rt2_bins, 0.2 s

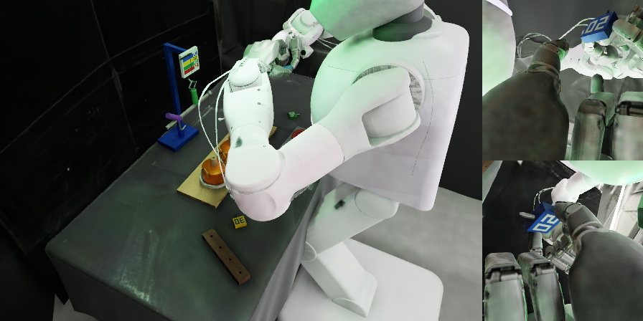R 305 -98 311, -51 79 -34, -86 -47 20, 30, tips -45 -77 198, -43 -117 198, -24 -79 95, -4 -82 90, 15 -87 80. L 298 -60 348, -20 -77 -61, 55 -60 58, 48, tips -50 69 198, -48 127 198, -25 78 98, -4 80 93, 15 85 83. Camera -16 879 870, 32 -66 -68, -90 -43 -2

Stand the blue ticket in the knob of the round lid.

0 128 127 131 131 129 128 255 128 128 128 128 128 128 128 128 128 128 128 128 128 128 128 128 128 128 128 128 128 119 128 128 128 128 128 128 128 128 128 128 128 128 128 128 128
